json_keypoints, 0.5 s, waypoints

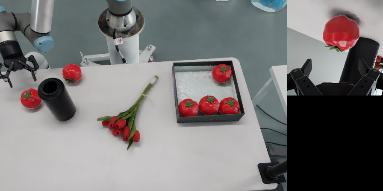R 555 -140 101, 59 68 -44, -80 50 -32, 88. Camera 834 496 973, -44 -19 -88, -41 91 1
{"arm": {"points": [483.4, -221.1, 153.6, 597.9, -167.0, 118.3, 511.3, -113.3, 83.8]}}

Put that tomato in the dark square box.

{"arm": {"points": [493.5, -204.6, 165.2, 603.6, -155.9, 112.3, 514.4, -101.9, 85.8]}}
